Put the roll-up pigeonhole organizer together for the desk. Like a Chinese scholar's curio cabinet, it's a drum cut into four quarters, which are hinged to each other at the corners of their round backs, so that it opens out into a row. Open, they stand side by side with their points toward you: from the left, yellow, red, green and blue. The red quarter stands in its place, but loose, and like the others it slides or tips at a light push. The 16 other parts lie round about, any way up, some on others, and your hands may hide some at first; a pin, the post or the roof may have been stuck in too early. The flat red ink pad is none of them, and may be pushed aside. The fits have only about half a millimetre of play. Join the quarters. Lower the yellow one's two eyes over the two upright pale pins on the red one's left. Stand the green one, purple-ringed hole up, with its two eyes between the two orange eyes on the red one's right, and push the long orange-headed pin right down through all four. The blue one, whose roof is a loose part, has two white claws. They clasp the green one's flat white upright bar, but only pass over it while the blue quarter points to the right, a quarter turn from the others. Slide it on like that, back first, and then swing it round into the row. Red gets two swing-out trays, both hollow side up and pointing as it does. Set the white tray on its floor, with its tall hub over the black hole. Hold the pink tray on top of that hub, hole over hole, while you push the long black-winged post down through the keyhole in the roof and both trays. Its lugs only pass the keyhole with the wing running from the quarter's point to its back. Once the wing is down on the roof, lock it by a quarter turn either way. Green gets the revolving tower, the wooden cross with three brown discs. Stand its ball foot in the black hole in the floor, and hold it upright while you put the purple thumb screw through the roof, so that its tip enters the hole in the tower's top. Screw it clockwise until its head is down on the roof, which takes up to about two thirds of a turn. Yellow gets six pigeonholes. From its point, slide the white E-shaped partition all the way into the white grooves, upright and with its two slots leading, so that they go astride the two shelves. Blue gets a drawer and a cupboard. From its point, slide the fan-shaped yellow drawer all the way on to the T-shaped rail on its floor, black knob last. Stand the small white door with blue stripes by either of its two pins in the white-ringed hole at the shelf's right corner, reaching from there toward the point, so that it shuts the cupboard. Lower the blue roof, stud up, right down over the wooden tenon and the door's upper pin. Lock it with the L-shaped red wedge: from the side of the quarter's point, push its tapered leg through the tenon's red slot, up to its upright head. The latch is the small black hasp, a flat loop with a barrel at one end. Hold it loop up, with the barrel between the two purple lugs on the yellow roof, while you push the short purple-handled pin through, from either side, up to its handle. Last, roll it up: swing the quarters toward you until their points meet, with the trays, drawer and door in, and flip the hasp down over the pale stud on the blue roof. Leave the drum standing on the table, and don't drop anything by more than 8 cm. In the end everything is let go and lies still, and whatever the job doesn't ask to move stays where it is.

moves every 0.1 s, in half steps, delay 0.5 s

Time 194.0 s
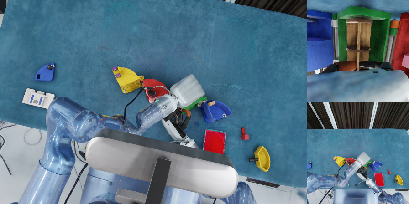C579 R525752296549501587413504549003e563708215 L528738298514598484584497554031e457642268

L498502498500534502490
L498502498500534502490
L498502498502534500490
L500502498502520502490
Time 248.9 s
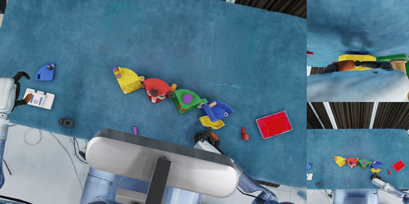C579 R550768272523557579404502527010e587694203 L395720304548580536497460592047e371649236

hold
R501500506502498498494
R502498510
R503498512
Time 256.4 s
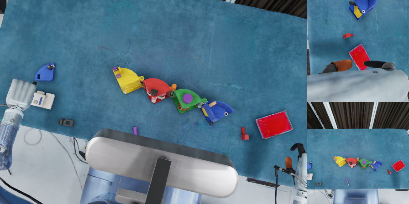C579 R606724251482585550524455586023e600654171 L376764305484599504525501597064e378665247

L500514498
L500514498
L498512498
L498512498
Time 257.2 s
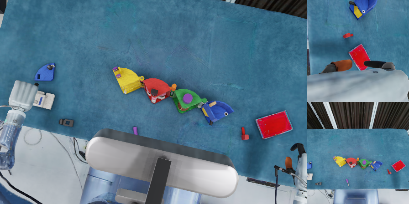C579 R606724251482585550524455586023e600654171 L376769305484599503525501597065e379670246

hold
hold
hold
L498500498502500500460
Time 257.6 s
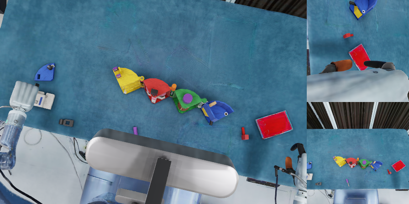C579 R606724251482585550524455586023e600654171 L376771305484599504525501597065e380672246

L500500500502500500460
L500500500500500500460
L500500500500500500460
L500500500500500500460
L500500500500500500460
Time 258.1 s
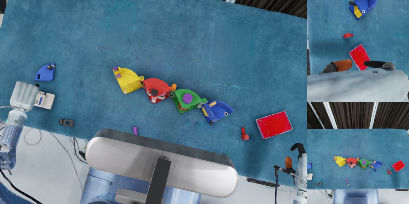C579 R606724251482585550524455586023e600654171 L376771305484599504525500597058e380672246

hold
hold
hold
hold
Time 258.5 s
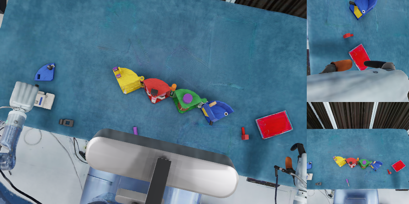C579 R606724251482585550524455586023e600654172 L375771305484599504525500597050e380672246

R481494506500492498500 L502490500
R462490513499482496500 L502480500
R430480524499466494500 L509468502500500498490
R409474533498456492500 L513462501499500496490
R392470539498450490500 L538458496495502489490
R386470538497448488500 L559454491494504483490
R379470538495448489500 L589454484488506476490
R379470536496448491500 L606456478486508473490
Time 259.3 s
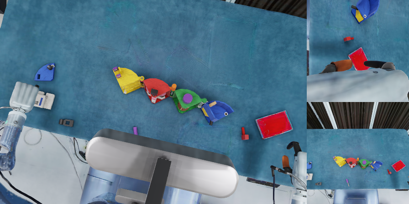C579 R601723253479585548516455588023e600652173 L376769304485599503525501597050e379670246

R376472534494452491500 L616456478485508469490
R374472533494454491500 L616456476484508467490
R373474529492458492500 L614456476484510467490
R375478528492460492500 L614456476485510469490
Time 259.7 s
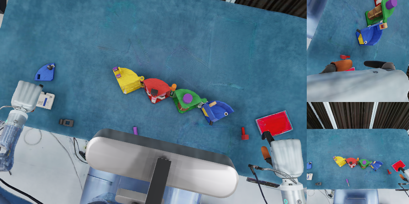C579 R579717260470588538483456588023e600645180 L386762302494600499527503596050e378660248

R373480527490464494500 L614458476483510469490
R373480527490466494500 L617458475482510467490
R378482521488470494500 L616458476484510467490
R386484520488472492500 L616458476484510467490
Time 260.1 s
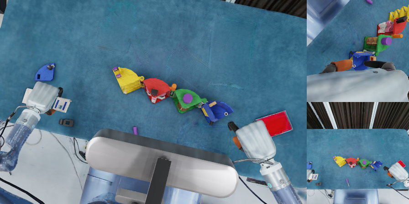C579 R554711267465591523453462580023e598636191 L409754297517598486533507594050e380650251

R401488514490476494500 L615460474484510467490
R415490513493480495500 L617460474484510467490
R439494510493486497500 L619462471482510467490
R454494506496490499500 L621462471482510467490
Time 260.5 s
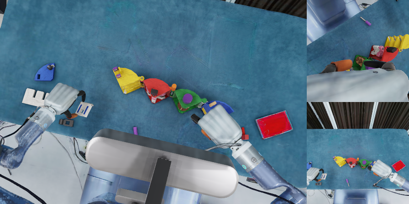C579 R526707273466594505431471567023e594631204 L436745290541587471542510590050e383643254

R476498503 L619462471482510467490
R490500500 L619462471482510467490
L613464474485508471490
L607466476485508471490
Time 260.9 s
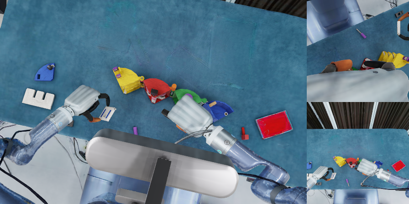C579 R511705275468595496423477559023e589629212 L456738286556573460549510587050e386643257

L589472478488506474490e522542517
L574478481492506481490
L555482488493504485490
L541486493495502489490
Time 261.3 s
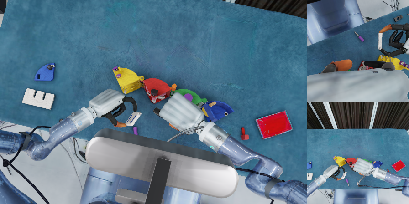C579 R507704276469595493421478557023e588629215 L479730280567553448556509582050e391648262

L520494498
L508496500
hold
hold
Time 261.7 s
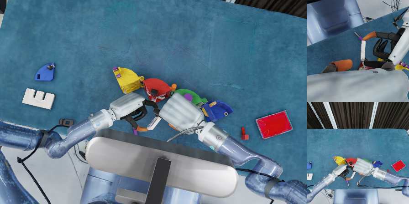C579 R507705276469595493421478557023e588629216 L496725276572537442561506579050e396655265

hold
hold
hold
hold
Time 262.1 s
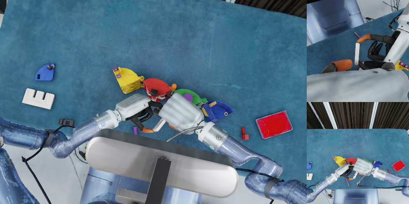C579 R507705276469595493421478557023e588629216 L500724275573534441562505579050e398657266

R498512500
R496524499500502502500
R495532497
R495530497
R498520498
R498516500
R498514500498502502500
R498516498
R498514500
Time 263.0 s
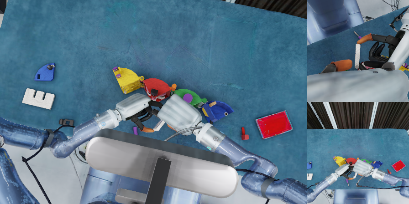C579 R505710276469595494421477557023e589634218 L500723275573534441562505579050e398657266

R498510500
R498510500
R500512500
R500508500
